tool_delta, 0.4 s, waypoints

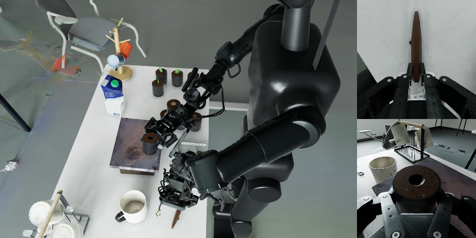R -115 925 714, -67 32 -67, -71 0 71, 63. L 10 1033 514, 0 100 0, -94 0 34, 17. Camera 1057, 0 73 68, 100 0 0

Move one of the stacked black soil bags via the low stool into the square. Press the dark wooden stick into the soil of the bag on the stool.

R500500500500500500489 L499500507500500500486
